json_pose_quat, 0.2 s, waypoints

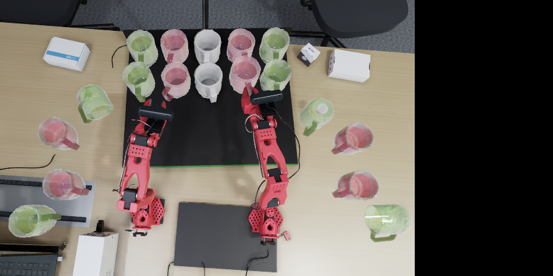R 369 -115 147, 87 19 -45, -21 98 1, 13. L 290 162 182, 84 -9 -53, -12 -99 -1, 35. Camera 2 0 919, 25 1 -97, 6 -100 0
{"right": {"position": [0.369, -0.115, 0.147], "rotation": [0.523, -0.089, 0.846, 0.060], "gripper": 0.013}, "left": {"position": [0.290, 0.162, 0.182], "rotation": [0.024, 0.872, -0.054, 0.486], "gripper": 0.035}}

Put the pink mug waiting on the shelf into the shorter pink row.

{"right": {"position": [0.369, -0.116, 0.126], "rotation": [0.514, -0.089, 0.851, 0.058], "gripper": 0.000}, "left": {"position": [0.291, 0.164, 0.183], "gripper": 0.036}}
